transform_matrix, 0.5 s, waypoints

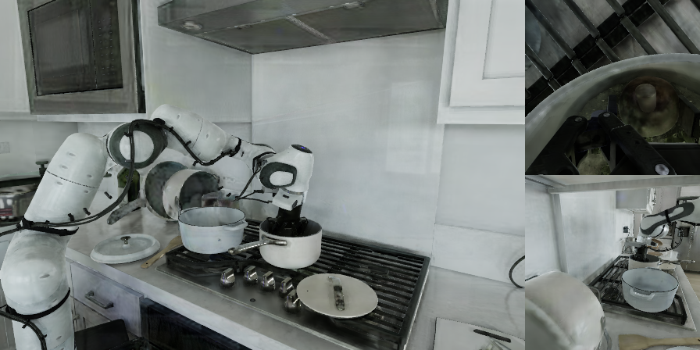R 685 6 78, 1 29 -96, 96 -29 -8, 57. Camera 72 -816 489, 53 83 -17, 84 -54 0
matrix: 0.296 0.955 0.006 0.685 0.914 -0.285 0.287 0.006 0.276 -0.079 -0.958 0.078; gripper: 0.057

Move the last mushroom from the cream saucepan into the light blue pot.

matrix: 0.296 0.955 0.006 0.686 0.913 -0.285 0.290 0.006 0.279 -0.080 -0.957 0.077
